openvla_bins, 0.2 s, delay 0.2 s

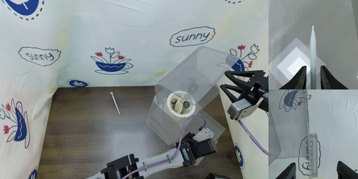R 266 -23 487, -70 -48 53, -17 -62 -77, 51. L 305 244 845, 46 -8 89, 70 65 -30, 18. Camera 938, 2 -45 -89

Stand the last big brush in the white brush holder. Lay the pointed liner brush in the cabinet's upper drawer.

119 122 136 128 129 128 149 128 120 110 128 128 128 52
